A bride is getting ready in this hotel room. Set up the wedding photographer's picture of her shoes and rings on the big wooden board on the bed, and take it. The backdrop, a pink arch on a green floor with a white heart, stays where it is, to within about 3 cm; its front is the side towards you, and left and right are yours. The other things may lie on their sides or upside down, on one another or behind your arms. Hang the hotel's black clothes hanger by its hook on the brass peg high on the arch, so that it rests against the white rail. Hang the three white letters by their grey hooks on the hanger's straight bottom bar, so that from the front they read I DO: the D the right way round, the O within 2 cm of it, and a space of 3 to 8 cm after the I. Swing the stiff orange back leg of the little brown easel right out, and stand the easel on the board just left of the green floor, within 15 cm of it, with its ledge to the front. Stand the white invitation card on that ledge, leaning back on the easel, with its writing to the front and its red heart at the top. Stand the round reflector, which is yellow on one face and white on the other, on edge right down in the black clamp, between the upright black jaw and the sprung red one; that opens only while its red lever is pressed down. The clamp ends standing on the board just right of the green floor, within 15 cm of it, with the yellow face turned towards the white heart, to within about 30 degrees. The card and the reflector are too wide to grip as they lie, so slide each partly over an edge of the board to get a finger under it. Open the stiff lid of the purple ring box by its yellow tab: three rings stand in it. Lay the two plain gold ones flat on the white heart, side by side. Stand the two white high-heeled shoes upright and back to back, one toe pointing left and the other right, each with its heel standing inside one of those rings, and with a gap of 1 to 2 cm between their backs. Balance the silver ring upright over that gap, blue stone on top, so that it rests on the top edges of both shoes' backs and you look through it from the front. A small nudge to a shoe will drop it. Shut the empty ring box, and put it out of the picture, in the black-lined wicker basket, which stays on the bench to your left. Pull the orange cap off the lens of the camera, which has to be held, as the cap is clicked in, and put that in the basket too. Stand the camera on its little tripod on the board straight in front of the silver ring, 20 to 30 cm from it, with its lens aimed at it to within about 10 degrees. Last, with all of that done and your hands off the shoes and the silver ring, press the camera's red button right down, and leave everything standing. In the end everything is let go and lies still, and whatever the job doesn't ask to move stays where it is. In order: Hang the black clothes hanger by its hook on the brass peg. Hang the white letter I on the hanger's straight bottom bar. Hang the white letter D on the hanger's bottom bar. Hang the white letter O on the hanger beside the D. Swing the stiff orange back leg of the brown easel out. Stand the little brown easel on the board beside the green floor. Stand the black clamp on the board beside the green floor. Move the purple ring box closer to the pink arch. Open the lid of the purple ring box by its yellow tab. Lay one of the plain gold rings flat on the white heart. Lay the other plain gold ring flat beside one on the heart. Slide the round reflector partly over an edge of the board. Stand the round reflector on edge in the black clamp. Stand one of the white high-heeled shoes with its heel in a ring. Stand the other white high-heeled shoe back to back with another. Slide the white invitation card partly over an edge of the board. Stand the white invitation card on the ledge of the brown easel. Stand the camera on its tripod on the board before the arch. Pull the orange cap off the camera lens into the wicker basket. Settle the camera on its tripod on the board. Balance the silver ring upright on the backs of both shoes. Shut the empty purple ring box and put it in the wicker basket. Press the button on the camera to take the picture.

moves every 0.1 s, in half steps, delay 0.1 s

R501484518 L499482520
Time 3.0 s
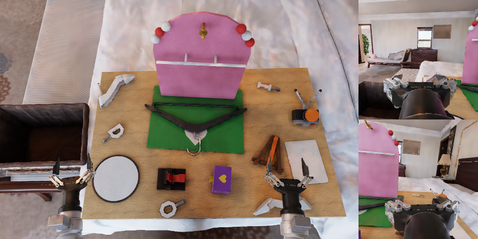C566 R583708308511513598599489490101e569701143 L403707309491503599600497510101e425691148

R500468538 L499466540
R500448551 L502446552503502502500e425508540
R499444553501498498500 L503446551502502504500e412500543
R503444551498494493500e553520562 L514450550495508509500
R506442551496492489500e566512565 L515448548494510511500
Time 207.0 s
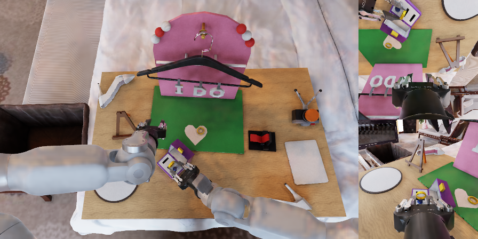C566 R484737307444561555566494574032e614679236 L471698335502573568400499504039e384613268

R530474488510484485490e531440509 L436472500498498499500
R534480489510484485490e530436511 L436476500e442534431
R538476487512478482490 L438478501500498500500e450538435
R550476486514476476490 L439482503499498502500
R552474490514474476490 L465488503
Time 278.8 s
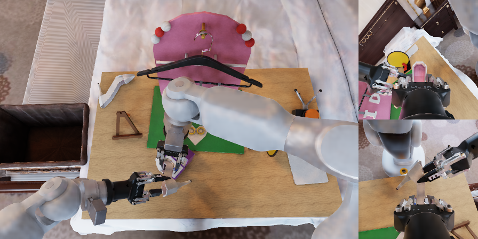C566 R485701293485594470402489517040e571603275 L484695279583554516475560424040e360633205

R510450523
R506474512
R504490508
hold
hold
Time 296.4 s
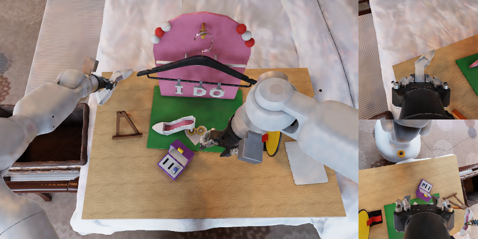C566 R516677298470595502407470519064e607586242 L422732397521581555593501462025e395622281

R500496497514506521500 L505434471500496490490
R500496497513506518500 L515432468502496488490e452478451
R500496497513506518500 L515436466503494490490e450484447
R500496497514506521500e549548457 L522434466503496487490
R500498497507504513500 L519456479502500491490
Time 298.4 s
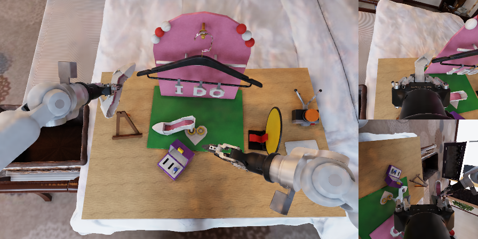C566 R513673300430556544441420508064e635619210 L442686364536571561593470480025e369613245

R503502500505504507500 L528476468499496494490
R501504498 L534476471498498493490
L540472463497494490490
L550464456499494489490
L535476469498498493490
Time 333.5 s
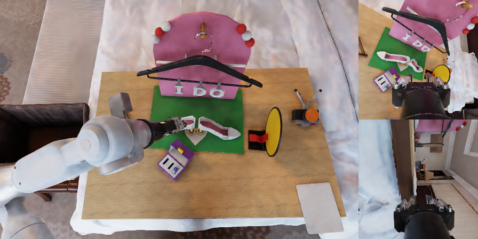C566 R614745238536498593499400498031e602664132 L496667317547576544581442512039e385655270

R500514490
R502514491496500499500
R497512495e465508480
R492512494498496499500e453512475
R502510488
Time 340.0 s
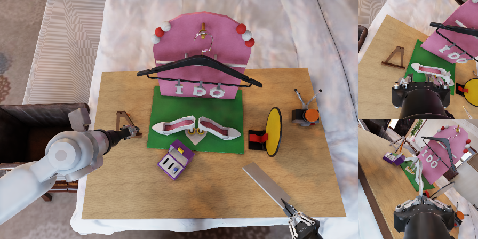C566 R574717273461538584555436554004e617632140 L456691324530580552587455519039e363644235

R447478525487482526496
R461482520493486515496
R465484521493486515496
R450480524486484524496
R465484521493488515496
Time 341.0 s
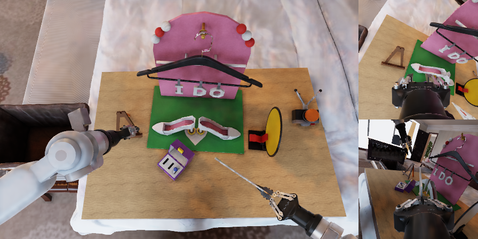C566 R552707282429531564556469577004e632633167 L456691324530580552587455519039e363644235

R441480532486478527496
R444484532487478526496
R445486530488478528496
R446492529486478527496
R449498526484478526496
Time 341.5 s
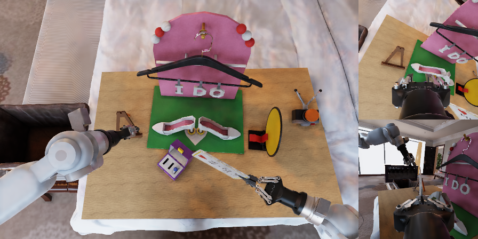C566 R537701289412516546545493589004e637635192 L456691324530580552587455519039e363644235

R456500524487482523496e493532589
R472504516492488514496e493532551
R477504513492490514496
R480502512490490515496
R479500514493490512496
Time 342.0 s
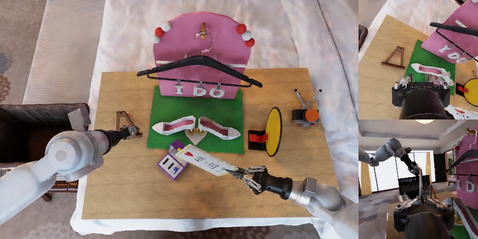C566 R528699293405503532532510594004e636640211 L456691324530580552587455519039e363644235

R484502510495492509496
R491500508498496506496e495528506
R492502507498496506496e497530500
R494502508497496508496
R490504510494496508496
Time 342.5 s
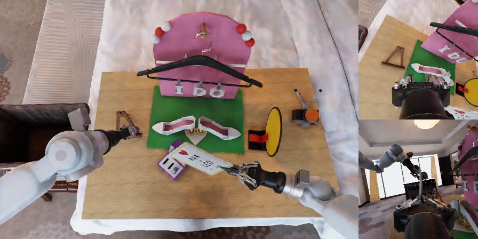C566 R524699295403496526525515596004e634646217 L456691324530580552587455519039e363644235

R487500510494496508496 Le502510504
R492502507496496505496 Le502510504
R499502504e498518496
R502502504e502514488
R504502501
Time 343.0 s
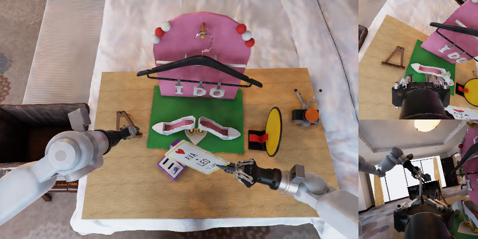C566 R522699296403492523521519596004e633650220 L456691324530580552587455519039e363645235

R504502501
R504500501
R503500502
hold
hold
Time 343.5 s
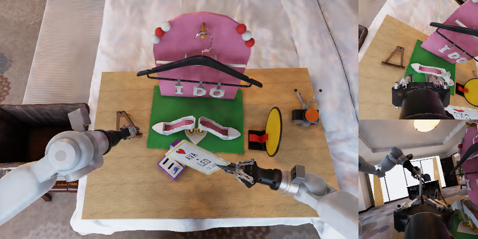C566 R522699297403493523521520596004e633650220 L456691324530580552587455519039e363645235

hold
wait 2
R500500503504496501496 L504496498503508500500
R502500507507492501496 L508492496507516498500
R501500511507492501496 L507488495511524496500
R501500511506492502496 L509488492511530496500
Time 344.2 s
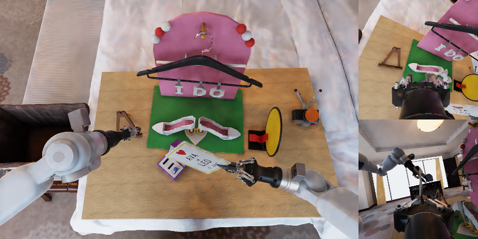C566 R523699297402492519518517597004e632651221 L458690323536577552588453509039e362642232

R500498510504494501496e495524503 L507488491511530496500
R498500506e498522493 L509488492514530496500
L507492491514532496492
L510494487511532496492
L509492489511532496494
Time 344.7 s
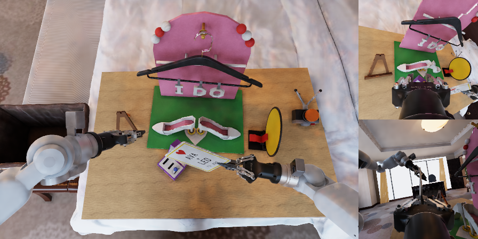C566 R523699298402491516514515598004e631655222 L463686320555569547583450476035e360633222

L510492490512532494500
Re500512490 L507494491512530494500
Re500516487 L510494490511532496500
L512494489511532496500
L515490491512532494500
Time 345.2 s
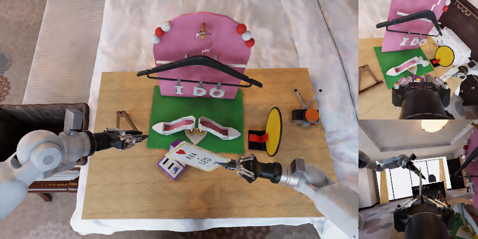C566 R523699298402491516514514598004e631656221 L467683316571561535568452445032e360631220

L515490491512532494500
L516490492512532494500
L516490492513532493500
Re499514489 L516492492512532492500
Re499514489 L515492494513532493500
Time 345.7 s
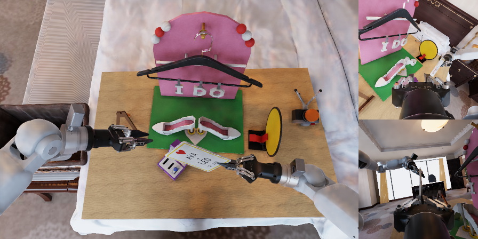C566 R523699298402491516514514598004e631656221 L471681312583554517544457421032e360636224

L515490494513534493500
L515488494513534493500
L515490497513532493500
L515492497513532493500
L512496497512528494500
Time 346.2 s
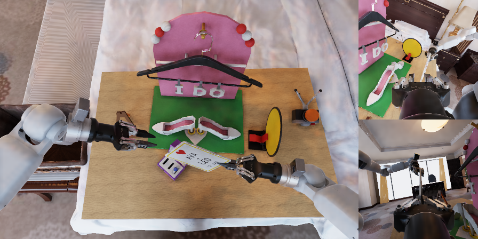C566 R523699298402491516514514598004e631658219 L475680309587548496514467407031e363647234

L508496499508518496500
Re499514489 L507496498508520496500
Re499514489 L509498495509526495500
L508500499507518495500
L506500499505514497500e510498523
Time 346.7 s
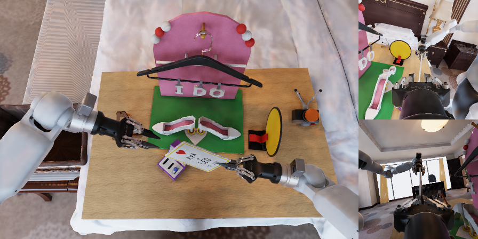C566 R523699298402491516514515598004e631660218 L477679308587546481493475403032e367654243

L505500497507518498500e510496526
L503500500504512498500
hold
hold
hold
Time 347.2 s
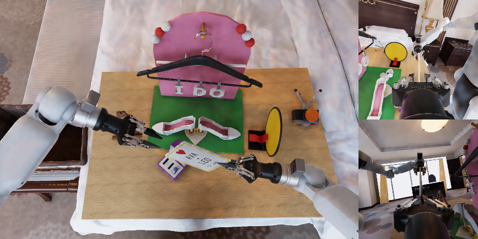C566 R523699298402491516514515598004e631660218 L478680308586545475484479404032e369654247

hold
L511514493500498497500
L522526489
L529538480498500496500
L532536482501500493500
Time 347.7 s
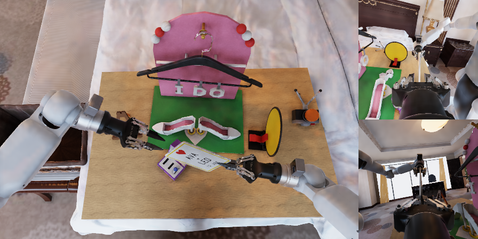C566 R523699298402491516514515598004e631660218 L481683307587544477484479403032e369655246

L525530484
L523520487
L525514491
L520516491
L516514492498500499500
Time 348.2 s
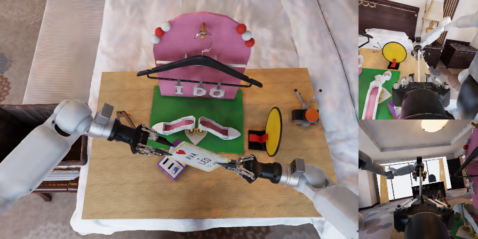C566 R523699298402491516514515598004e631660218 L487688304588541477484480403032e370657246

L511510496
L512508494
L512506494
L513508493
L514508496
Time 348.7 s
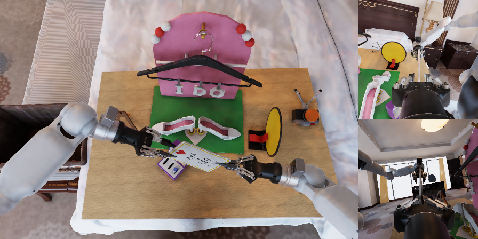C566 R523699298402491516514515598004e631660218 L490690303588541477484480403031e370659247

L508506496500500500469
L502504497500500500469
L501504498500500500480
hold
hold
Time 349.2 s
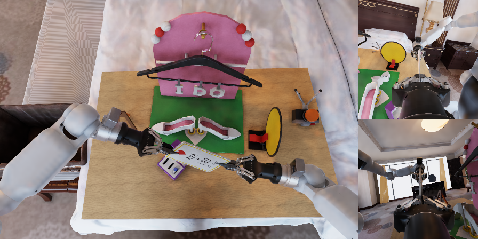C566 R523699298402491516514515598004e631660218 L492691303588540477484480403004e371659247

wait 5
R502500501500500500516
R502500501500500500516
R500500500500500500513
L499496502
L499496502
L499496502
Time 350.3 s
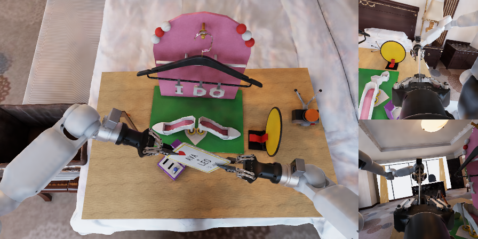C566 R523699298402491516514515598019e631660218 L492692303588541476484480403005e371660247

hold
R510500497
R518502496
R539506495
R552508493
R555510495
R547510496e503506477
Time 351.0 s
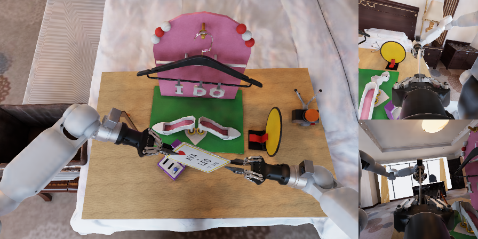C566 R530699297402491515514514598019e632659216 L491691303588541476484480403005e371659247

R538508497e502510478
R532510495
R518508496
R515504497
R515502497
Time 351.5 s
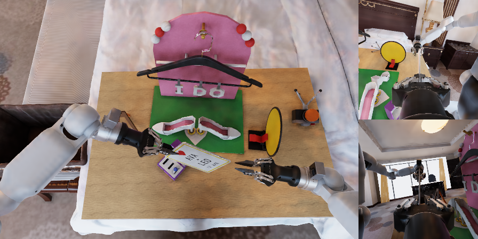C566 R538700296402491515514514598019e632659212 L491691303588541477484480403005e371659247

R520504498
R517504498
R517506498
R517504498
R511504499e499508489
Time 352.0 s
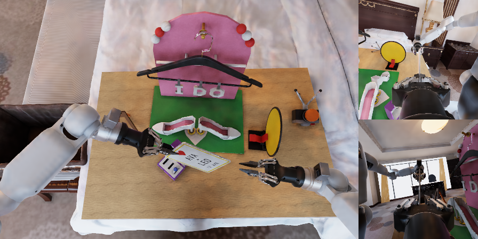C566 R541701295402491515514514598019e633659211 L491691303588541477484480403005e371659247

R506502499e499508492
R502504497
R500504497
R501504498
R501504498
hold
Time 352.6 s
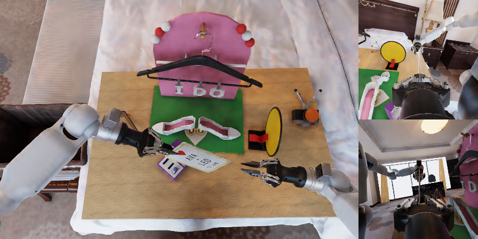C566 R542701295402491516514514598019e633660210 L491691303588541477484480403005e371659247

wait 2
L487494510500500510497
L474488520501498518497
L460482535504498527497
L450482540504500534497
L448480546502498532497
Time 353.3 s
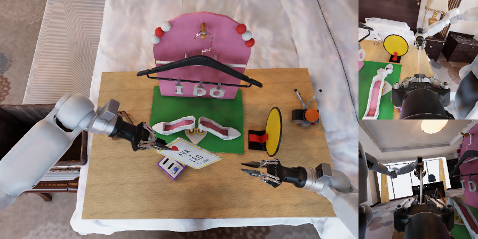C566 R543701295402491516514515598019e633660210 L485689307581554477487478403005e371656250

L448484546502498532497e511454537
L463492534503500522497e506454528
L463496534503500522497
L449504539500498528497
L459496536501498521497
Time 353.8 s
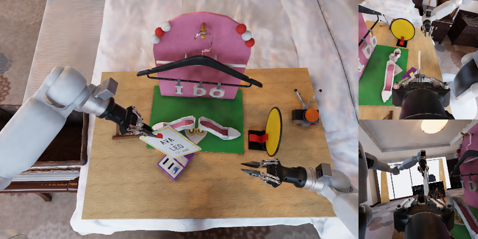C566 R543701295402491516514515598019e633660210 L472686317564573479494478403005e374646258

L459500536503498522497e511442524
L449508541500500528497e513408526
L455504538500500526497
L450508537502498527497
L442514541502498530497
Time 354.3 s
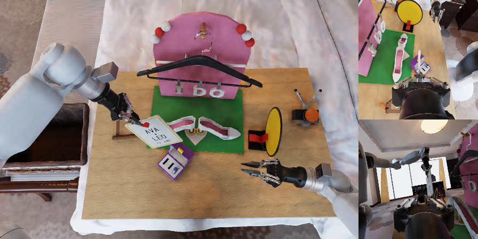C566 R542701295402491516514515598019e633660210 L462686326548586480499478402005e378631265

L451512535503498525497
L451514535502498527497
L447520537501500531497e540432527
L455516534500498526497
L462516529501498521497
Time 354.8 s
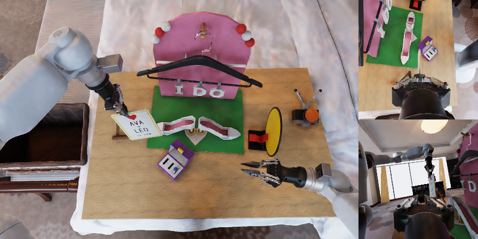C566 R542701295402491516514515598019e633660210 L450689335526595482505480402005e385616270

L463518524501498521497
L471516520501500518497e532462515
L476514517500500516497e530462511
L479510514501500511497
L484508510501500508497
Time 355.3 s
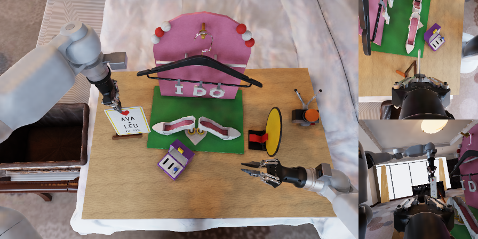C566 R542701295402491516514515598019e633660210 L443692340512598483508481402005e392608274

L485508509501498508497e522472505
L487510510500500510497e528464507
L481508511501500511497
L483510509503498510497
L485508509501500508497
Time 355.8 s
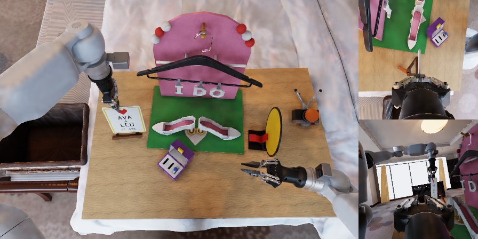C566 R542701295402491516514515598019e633660210 L440694342506598483510483402005e396603275

L491506505e523476506
L496506502e519478502
L490502503
L496502502
L496502502
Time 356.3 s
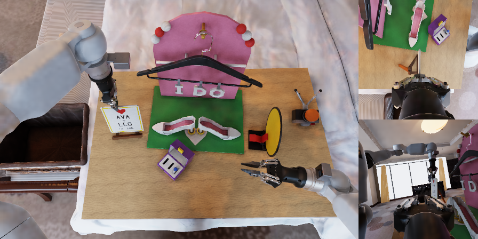C566 R542701295402491516514515598019e633660210 L439694343504598483510483402005e399600276

hold
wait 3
L498512499500498500497
L497524498500496500497
L496532492499494502497
L497528490e513484500
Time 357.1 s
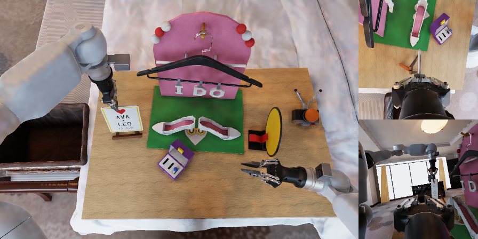C566 R542701295402491516514515598019e633660210 L439697344503599484512484402005e399601276

L499522492e518474499
L494512495
L497512495
L501514496
L501516493e519480502
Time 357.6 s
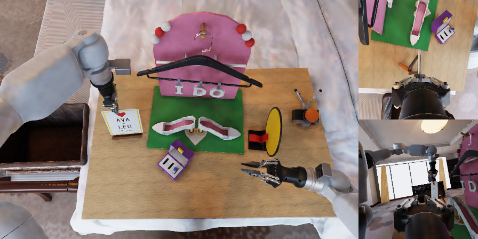C566 R542701295402491516514515598019e633660210 L438701343503599484513484402005e401598276

L501514493e523476500
L495510496
L500506497
L501504496
L501504496
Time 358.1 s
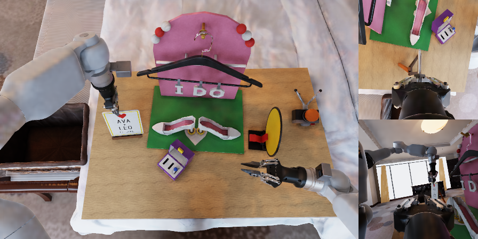C566 R542701295402491516514515598019e633660210 L438703343503599484513484402005e404596277

L501504496
L501504496
L501504496
L501504496
L500504497
L500502497
L499504494498498499540
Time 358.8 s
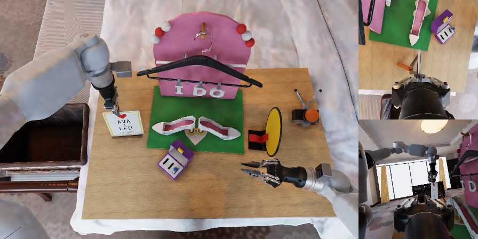C566 R542701295402491516514515598019e633660210 L438703342503599484513483402005e404596277

L499504494500498497540
L499502502500498497540
L498498512500498500535e522484505
L499496517500500500523e531482509
L493490522503500502512
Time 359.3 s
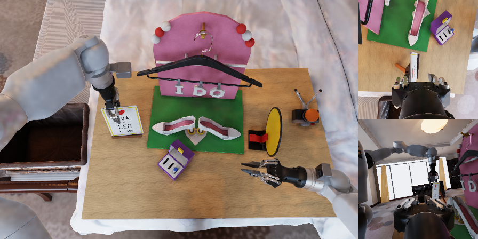C566 R542701295402491516514515598019e633660210 L439705342505598482513482403059e405595277

L494476521
L498464516
L499444517
L498434516e524464489
L496434518e527462488
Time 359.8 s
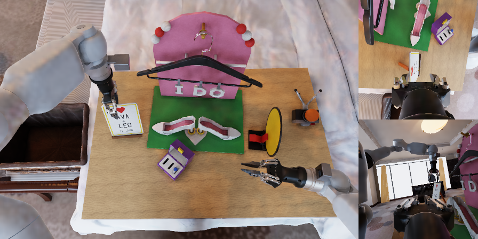C566 R542701295402491516514515598019e633660210 L438697345504598482513482403066e408592277

L493440515
L497464510
L499484507
L500494503
L500494503
